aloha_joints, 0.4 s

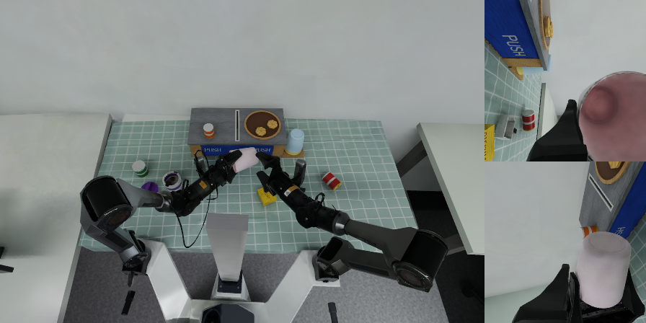R joints 50 63 -20 28 -29 71, 253 -84 217, 78 58 -24, -23 -8 -97, 80. L joints -49 93 -26 -6 -63 -89, 279 -7 200, 70 -71 0, 0 1 100, 72. Camera -162 -24 914, 52 0 -85, 3 -100 2
[-0.861, 1.625, -0.446, -0.110, -1.094, -1.557, 0.72, 0.874, 1.103, -0.344, 0.487, -0.499, 1.241, 0.80]

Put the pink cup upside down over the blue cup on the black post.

[-0.861, 1.625, -0.450, -0.111, -1.095, -1.557, 0.31, 0.843, 1.145, -0.362, 0.405, -0.511, 1.312, 0.80]
